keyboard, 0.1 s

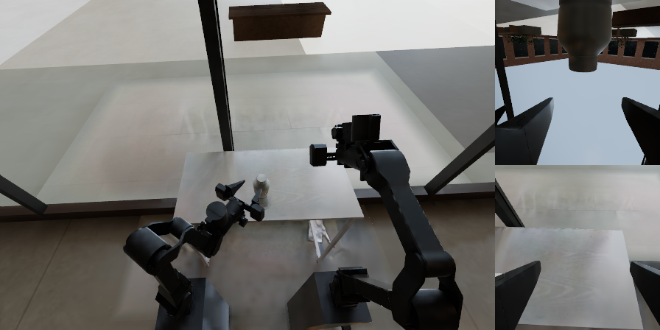R 253 505 458, -4 65 76, 100 0 5, 86. L -8 643 420, 56 1 83, -83 2 56, 67. Camera 845, -2 78 63, 100 3 0

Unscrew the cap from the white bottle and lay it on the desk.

L> d3 f2 w4
